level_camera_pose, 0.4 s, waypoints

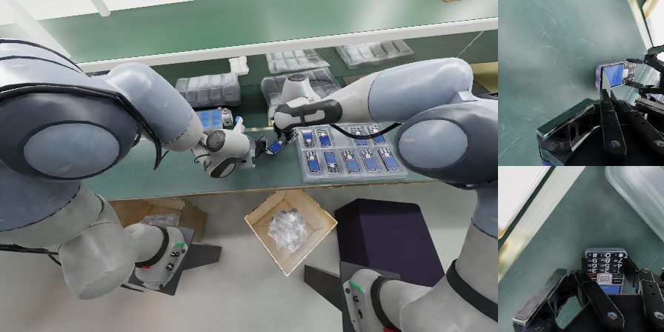R 128 697 526, -4 100 -4, 69 0 -72, 50. L 25 641 427, 45 79 41, 56 -61 56, 3. Camera 714, -7 88 47, 100 8 0
R532674381496600496569500428050 L506660357545579541556439556003

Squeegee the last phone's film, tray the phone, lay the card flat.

R533674382496600497569500427009 L498658350539584537560446559000
